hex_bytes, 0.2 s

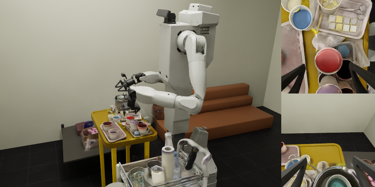R -194 711 2075, -88 36 -30, -33 0 94, 89. L -82 820 1801, -12 94 32, 94 0 35, 89. Camera 937, 0 34 94, 100 0 0

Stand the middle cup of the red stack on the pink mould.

8008008008008008000057E78008A3800800800000
